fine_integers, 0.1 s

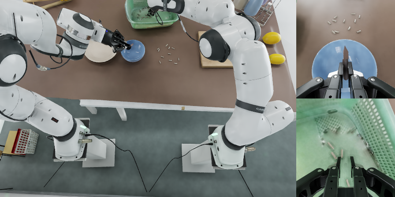R 722 26 24, 21 37 -90, 96 -24 12, 20. L 417 127 88, 7 -76 -65, -100 -10 1, 11. Camera -199 -11 923, 37 2 -93, 5 -100 0
72155,2581,2446,-22763,-18240,-6048,2018,41698,12685,8782,17995,-16289,8274,1086

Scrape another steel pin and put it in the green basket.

71735,1607,4001,-22812,-18009,-5685,1970,41709,12681,8826,17976,-16303,8289,2
